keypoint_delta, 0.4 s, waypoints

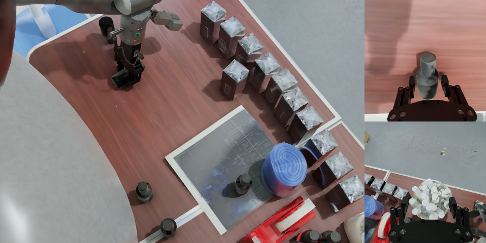R 366 659 62, 54 57 62, 74 2 -67, 69. L -138 945 515, -20 97 -17, 61 -1 -79, 44. Camera 974, 0 93 38, 100 0 0

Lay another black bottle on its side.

L490498492517505509512505517
